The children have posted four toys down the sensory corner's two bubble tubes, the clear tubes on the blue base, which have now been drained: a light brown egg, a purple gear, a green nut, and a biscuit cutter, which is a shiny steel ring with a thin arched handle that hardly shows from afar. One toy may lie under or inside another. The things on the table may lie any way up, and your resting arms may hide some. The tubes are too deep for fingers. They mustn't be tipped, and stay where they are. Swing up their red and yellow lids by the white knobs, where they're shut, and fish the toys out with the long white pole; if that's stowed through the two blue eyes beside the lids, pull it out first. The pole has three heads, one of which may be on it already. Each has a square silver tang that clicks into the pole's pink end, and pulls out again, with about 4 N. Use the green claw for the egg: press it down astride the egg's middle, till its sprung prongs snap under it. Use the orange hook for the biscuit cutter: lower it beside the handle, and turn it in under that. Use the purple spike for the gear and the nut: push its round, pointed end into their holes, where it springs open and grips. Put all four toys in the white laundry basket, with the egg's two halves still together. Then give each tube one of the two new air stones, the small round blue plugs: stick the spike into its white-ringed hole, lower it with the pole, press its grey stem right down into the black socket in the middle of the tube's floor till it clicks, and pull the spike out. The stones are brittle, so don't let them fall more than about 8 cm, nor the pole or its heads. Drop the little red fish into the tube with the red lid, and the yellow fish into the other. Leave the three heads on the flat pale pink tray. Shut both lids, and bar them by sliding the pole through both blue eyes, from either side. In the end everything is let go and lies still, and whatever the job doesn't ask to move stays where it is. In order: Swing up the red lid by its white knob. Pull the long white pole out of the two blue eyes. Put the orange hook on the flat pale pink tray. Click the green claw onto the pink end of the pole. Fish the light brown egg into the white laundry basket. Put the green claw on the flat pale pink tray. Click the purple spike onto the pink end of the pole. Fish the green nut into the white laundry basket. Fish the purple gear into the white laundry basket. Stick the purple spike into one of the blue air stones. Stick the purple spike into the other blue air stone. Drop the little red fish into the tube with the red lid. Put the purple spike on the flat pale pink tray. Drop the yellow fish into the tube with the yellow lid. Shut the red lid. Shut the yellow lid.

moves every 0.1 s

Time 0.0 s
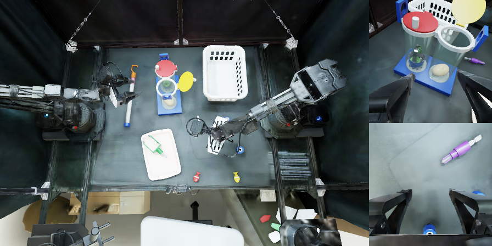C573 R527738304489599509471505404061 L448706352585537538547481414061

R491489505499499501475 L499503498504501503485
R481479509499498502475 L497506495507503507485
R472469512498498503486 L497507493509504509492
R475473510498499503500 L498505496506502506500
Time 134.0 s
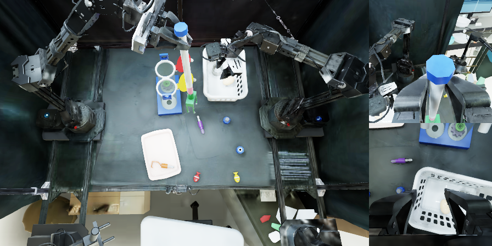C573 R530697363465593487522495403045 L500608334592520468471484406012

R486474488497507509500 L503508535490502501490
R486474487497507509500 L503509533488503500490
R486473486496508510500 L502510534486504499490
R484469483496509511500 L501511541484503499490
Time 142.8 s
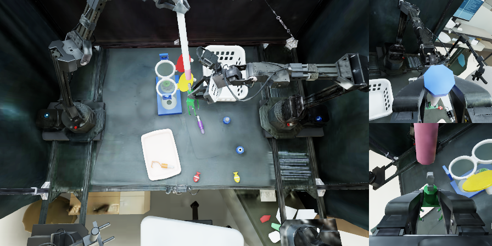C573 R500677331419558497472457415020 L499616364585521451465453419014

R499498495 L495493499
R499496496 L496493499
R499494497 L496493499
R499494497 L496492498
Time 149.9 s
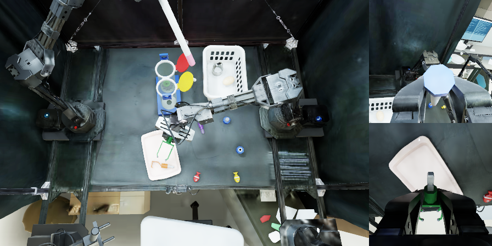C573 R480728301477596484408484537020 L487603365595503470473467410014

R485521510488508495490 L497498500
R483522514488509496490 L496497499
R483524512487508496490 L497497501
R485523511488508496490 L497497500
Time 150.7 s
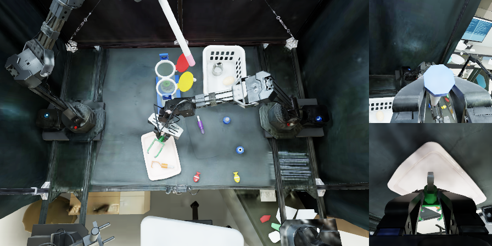C573 R470744305480593468414499550020 L487603365595503470473467410014

R504513504 L497497500
R506509503 L497497500
R506507503 L497497500
R506507503 L498498500
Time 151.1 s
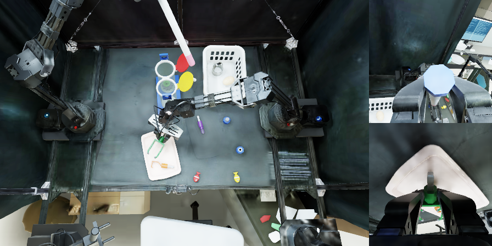C573 R470747305480593468414498550020 L487603365595503470473467410014

R506508503 L498498500
R506508503 L498498501
R506508503 L498498500
R506507503 L498498500
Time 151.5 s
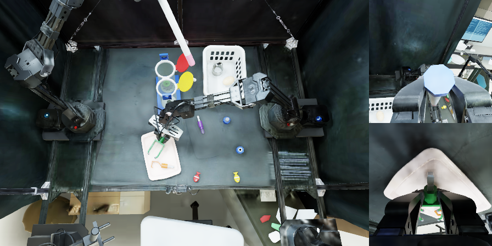C573 R470749305480593468414498550020 L487603365595503470473467410014

R507505503499501497514 L498499501
R506503503499501498513 L498498501
R505501503499500498510 L498498500
R505500503 L498499501
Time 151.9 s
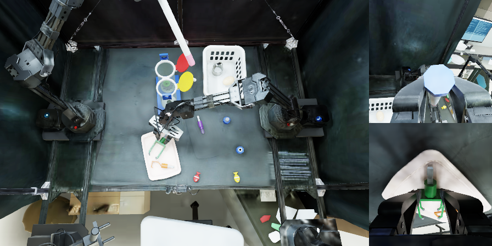C573 R470750305480593468414499550031 L487603365595503470473467410014

R506500504 L498498500
R505500504 L498498500
R504499504 L498499500
R504499504 L498499501
R504499504 L498499501
R504499504 L498498501
R504499504
R504499504 L498498500
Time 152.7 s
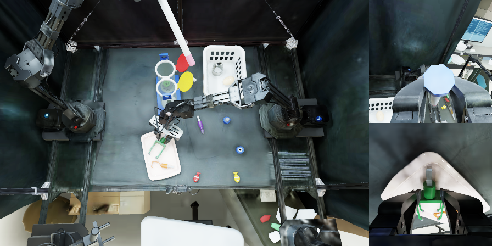C573 R471751305481593467414500550031 L487603365595503470473467410014

R503499503 L498499501
R503498501 L498498500
R503499501 L498499501
R503498501 L498498501
R502499502 L498498501
R503498501 L498499501
R502498502 L498499501
R502498501 L498499501
R503498501 L498499501
R502498501 L498499500
R502499501
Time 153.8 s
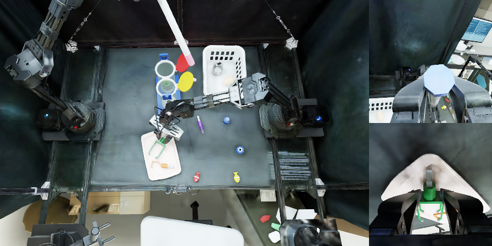C573 R471751305482593467414501550031 L487603364595503470473467410014

R502498501
R502498501
R502498501
R502499501
R502498501
R502498502
R502498502
R502497501
R501497502
R501498501
R504488500
R506476499
R514465496501499500511
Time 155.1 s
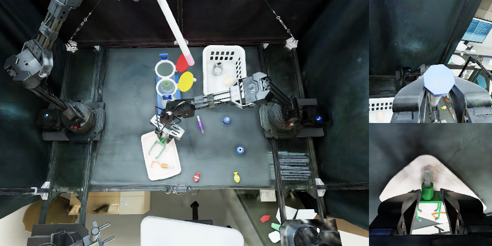C573 R473749305483593467413502550033 L486602365596503471473467410014

R519457493502498501511
R528469496506491501506
R534483498508485500500
R540491501509481500500
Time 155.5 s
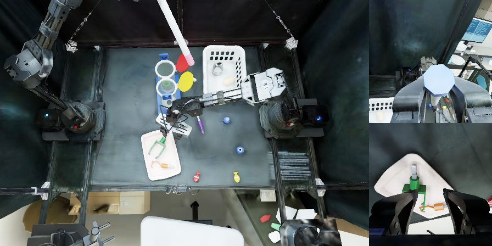C573 R483742306487595472408499540041 L486602365596503471473467410014

R542493504509481500500
R528493502506487500500
R527491502503488501500
R535490502502486501500
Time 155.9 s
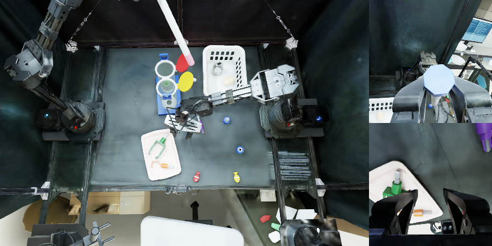C573 R492741307492597476403498525041 L486602365596503471473467410014

R536488503501487501500
R536491507503486501500
R538494511504484500500
R529495512504488500500
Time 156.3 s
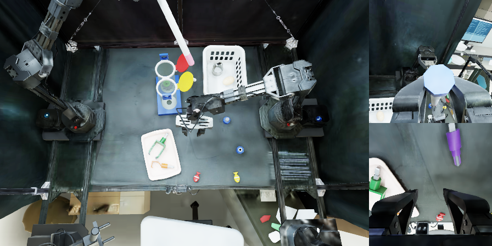C573 R506739310496598478400497504041 L486602365596503471473467410014

R524500517507489500500
R522506522510486500500
R516505517508490500500
R511507518508492500500
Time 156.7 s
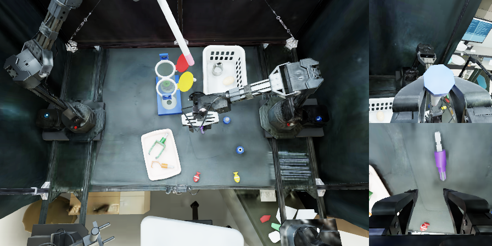C573 R512740315498599486400497491041 L486602365596503471473467410014

R510508518509491500500
R509509519509491500500
R506505513507494501500
R505505511506495501500
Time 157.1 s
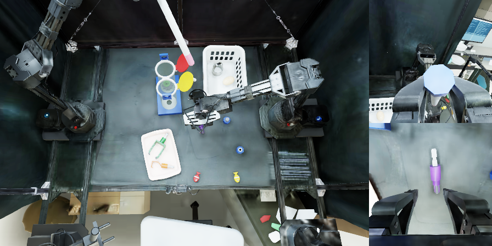C573 R514743321499600495402498481041 L486602365596503471473467410014

R504505510506495500500
R504505509505495500500
R504505507504496500500
R504505506504496500500
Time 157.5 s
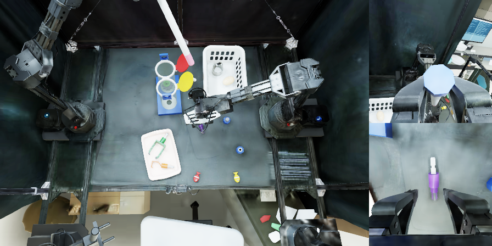C573 R514745324498600501403498477041 L486602365596503471473467410014

R504505506504496499500
R504505506504496499500
R505507506504496499500
R504506504503497499500
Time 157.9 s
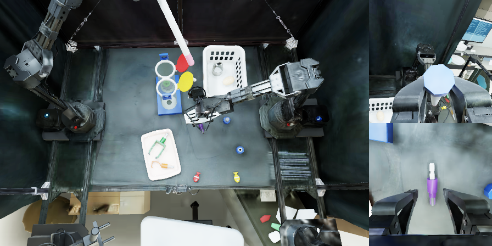C573 R514745326497600505404498474041 L486602365596503471473467410014

R504505501
R504505500
R503504499
R503504499
R504504500
R504504500
R504504499
R503504500
R503503499
R502503499
R503503500
R502503499
R503503499
R503503499
R503510499
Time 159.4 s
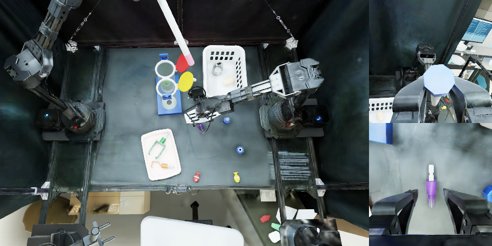C573 R515746327497600506404499473041 L486602365596503471473467410014

R503515499
R503517498
R503515498
R503512499
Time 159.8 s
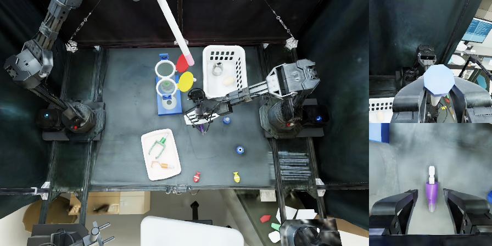C573 R514750327497600506404499472041 L486602365596503471473467410014

R503511499
R504511500
R503510499
R503510500
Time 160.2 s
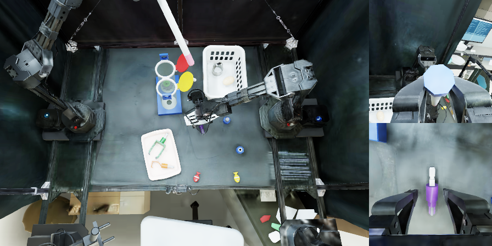C573 R514752327497600506404499472041 L486602365596503471473467410014

R502510500
R503508500501500499460
R503506500501500499460
R504504500500500499474
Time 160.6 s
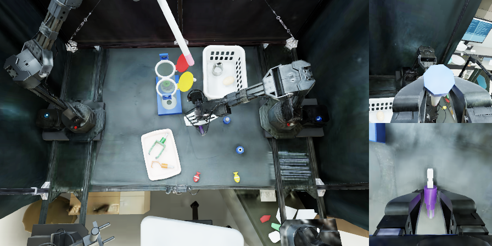C573 R514754327497600506404499472020 L486602365596503471473467410014

R504504499500500498481
R503503499500501499481
R504504500500501499481
R504504499
R503503499
R503503499
R503503500
R504504499
R504504499
R504504499
R503503500
R503503499
R504504499
R503503500
R504503500
R504504499
R504504499
R503503500
R504504499
R502490498
R500476496
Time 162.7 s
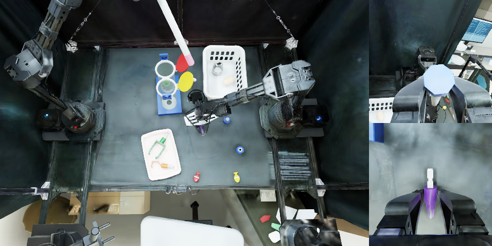C573 R515753327499600507404501472019 L486602365596503471473467410014

R498459497501500501490
R495446496501498504490
R497457498505494510490
R500473498508491514490
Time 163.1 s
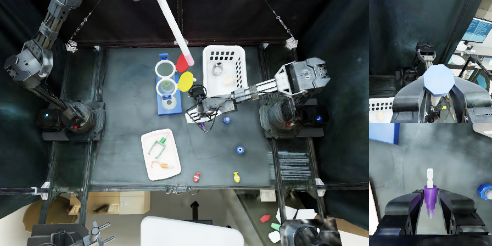C573 R515740327495600509405498470019 L486602365596503471473467410014

R502485497509489516490
R501488497510488517490
R500483500510488518490
R499479500509487517490
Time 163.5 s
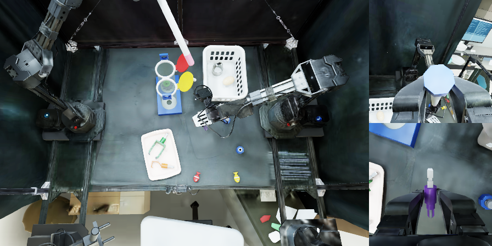C573 R515736326474595517411483457019 L486602365596503471473467410014

R496469502508486517490
R495461504508486516490
R491448505506486515490
R489440506505485514490
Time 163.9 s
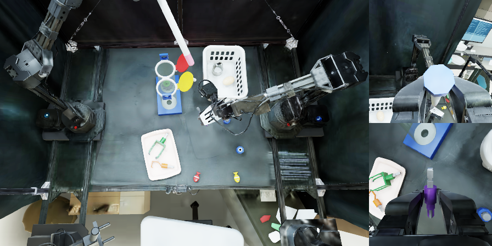C573 R514722327453586519425472441019 L486602365596503471473467410014

R489436508505486514490
R487433510504488514490
R487432510504489515490
R488433509505489517490
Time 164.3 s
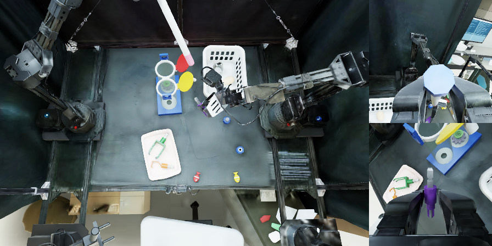C573 R511699330435575513444465425019 L486602365596503471473467410014

R490438508506489518490
R492443507506489519490
R494451506507490519490
R495456506507491520490
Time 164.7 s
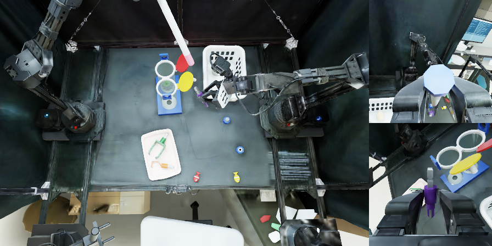C573 R509680332419558508464461415019 L486602365596503471473467410014

R496460506508491519490
R496462507508491518490
R492462510505494513490
R488461514502497509490
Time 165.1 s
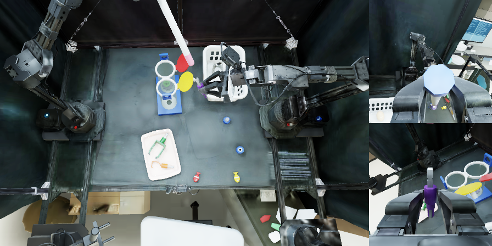C573 R508667334409541504480465408019 L486602365596503471473467410014

R490471510499499505490
R492485505498500503490
R494496501
R494497500
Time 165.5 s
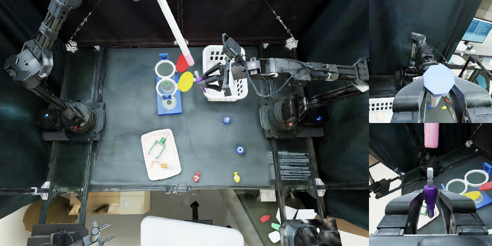C573 R507662336408539503482463409019 L486602365596503471473467410014

R494497500
R494497501
R495497501
R495498501
R494498501
R495499501
R495498501
R494498501
R495498501
R495498501
R492492505500500500490
R488485508501500499490
R490488507
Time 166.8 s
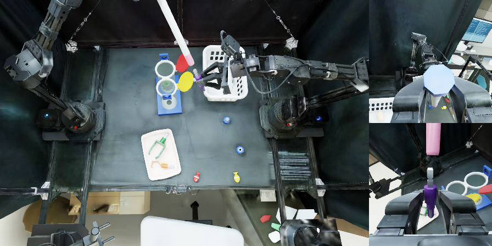C573 R506660337408539503482464408019 L486602365596503471473467410014

R493494505
R494497502
R495497503
R495498503
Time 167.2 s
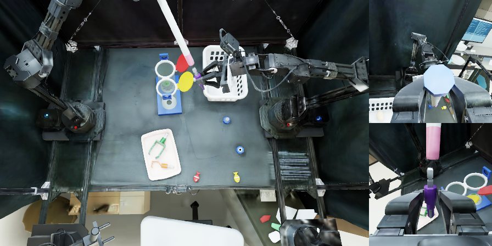C573 R506659337408540503482465408019 L486602365596503471473467410014

R495498502
R494498502
R495498502
R495498502
R495498502
R495498502
R495498502
R496498502
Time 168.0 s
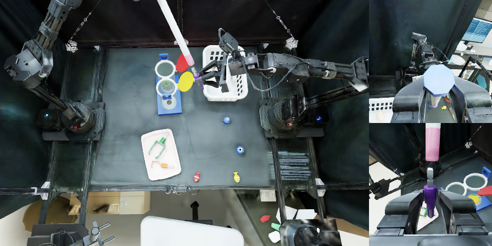C573 R505659338408540503481465408019 L486602365596503471473467410014

R498498501
hold
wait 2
R500498501
R500496501
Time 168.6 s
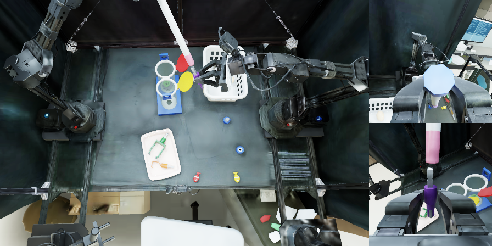C573 R504658338408539503482464408019 L486602365596503471473467410014

R498494503
R497494504
R496492506
R495490506
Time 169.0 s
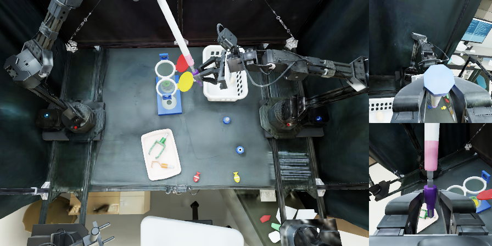C573 R503656339408539503482465408019 L486602365596503471473467410014

R494487507
R494488506
R496488505499500501490 L503505499501500501490
R498487506499501503490 L507510497
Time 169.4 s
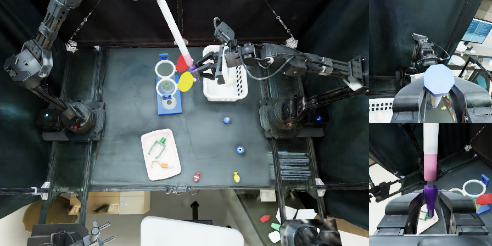C573 R501653341408540503481464408019 L486602365596502471473467410014

R499485506500502504490 L507512496501501503490
R499486506500502504490 L506512494501502504490
R499488505501501503490 L505511495500502503490
R500489504501501503490 L505510495500502503490
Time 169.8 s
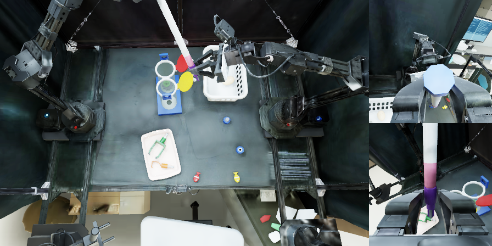C573 R501651342408539503481463409019 L486603364596503471474468409014

R500490504501501503490 L506509496500502503490
R501489504501501503490 L506510496500502503490
R501492502 L505507497499501502490
R502495501501501502490 L503504499
R502496499500500501490 L502502499499501501490
R502498499 L501501500
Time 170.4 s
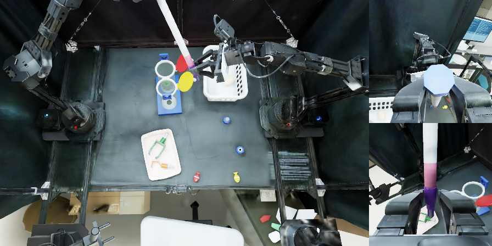C573 R501651342408539504481464409019 L486603364596504472474468409014

R502499498 L500499501
R502501497500499500490 L500497502499500500490
R503503495 L500496502
R503504496 L499496502
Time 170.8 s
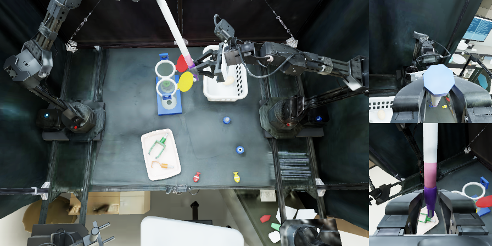C573 R500651342408539504481464409019 L486603364596504471474467409014

R503504496 L499496501
R503504497 L500497501
R504505496 L500497501
R503504497 L500498502
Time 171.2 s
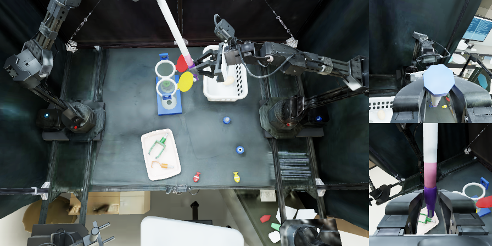C573 R500651342408538504481464409019 L486602364596504471474468409014

R503504497 L499497500
R503504497 L499497501
R504505497 L500499502
R504505497 L500498501
R503504497 L500498501
R503504497 L500498502
R503504497 L500498501
R503504497 L499497501
R503504497 L499498501
R503504497 L500498501
R502504497 L500498502
R502504497 L499497501
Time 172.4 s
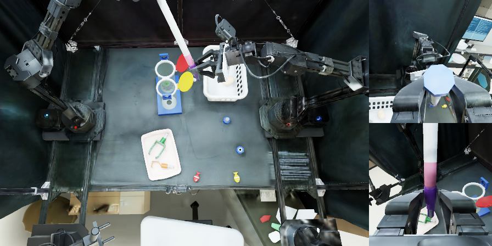C573 R501651342408538504481464409019 L486603364596504471474467409014

R501504497 L500497502
R501504497 L499497501
R500504497 L500497502
R501503497 L499497501
R501503497 L499497501
R501504497 L499497501
R501503497 L499496501
R501504497 L499496502
R500503497 L499497501
R500504497 L499497502
R501503497 L499497501
R501504497 L499496501
R500504497500499499525 L499496501
R500504497500499499525 L499497501
R500503497500500499520 L499496502
R500502498 L499496502
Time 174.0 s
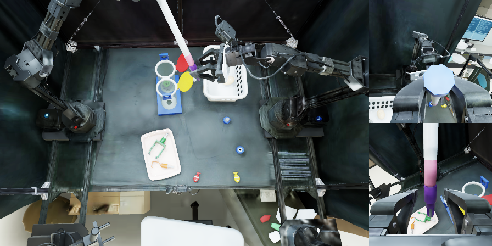C573 R501652341408539504481464409043 L486603364595504471474467409014

R500501498 L499497502
L499497501
L500497502
R512495499 L499497501
